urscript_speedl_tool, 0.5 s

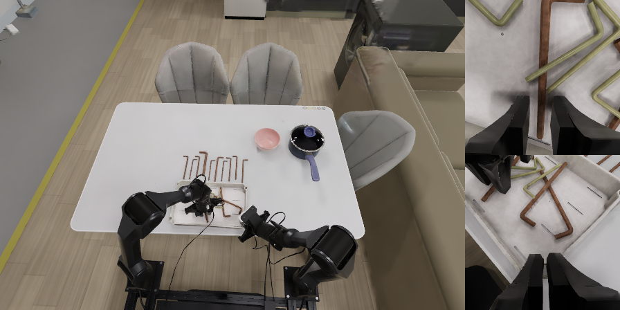R 51 992 341, -48 72 50, 72 0 70, 2. L -118 1031 393, -1 100 0, 95 0 32, 19. Camera 1045, 0 83 56, 100 0 0

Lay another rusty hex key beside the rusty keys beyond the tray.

speedl(in_tool([0.000, 0.000, 0.000, 0.00, 0.00, 0.00]), a=5) # right
rq_move(247) # right
speedl(in_tool([0.000, -0.001, -0.001, 0.00, 0.00, 0.00]), a=5) # left
rq_move(255) # left
